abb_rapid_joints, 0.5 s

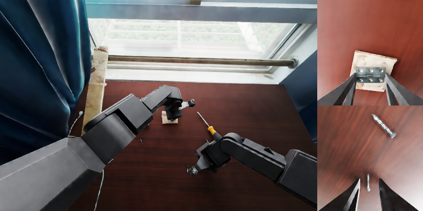R joints -14 31 59 -91 18 67 41, 321 -167 15, 0 0 -100, 82 57 0, 31. L joints 37 6 -47 37 6 -40 -63, 537 -24 27, -1 0 -100, -98 -22 1, 45. Torso joints 0. Base. Camera 217 24 684, 50 3 -87, 2 -100 -2
T_ROB_R: MoveAbsJ [-13.7,31.4,59.0,-90.9,17.8,66.6,40.7], vmax, fine, tool0;
T_ROB_R: g_MoveTo 31.1;
T_ROB_L: MoveAbsJ [36.5,6.2,-47.2,36.6,5.6,-40.0,-62.5], vmax, fine, tool0;
T_ROB_L: g_MoveTo 45.0;
Set_torso [0.0];
Set_base [0.0,0.0,0.0];

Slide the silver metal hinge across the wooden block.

T_ROB_R: g_MoveTo 30.6;
T_ROB_L: MoveAbsJ [40.9,7.9,-58.1,31.3,4.6,-47.6,-52.4], vmax, fine, tool0;
T_ROB_L: g_MoveTo 39.2;
